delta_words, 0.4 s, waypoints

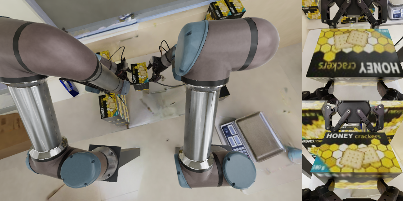R -56 868 442, -63 77 -10, -14 1 99, 88. L -163 871 423, 50 86 8, 14 2 -99, 88. Camera 1175, -4 96 29, 100 4 0

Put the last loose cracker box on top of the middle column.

R left 32 up 19 near 15 tipleft 1 L left 21 up 20 near 12 cw 1 tipright 1
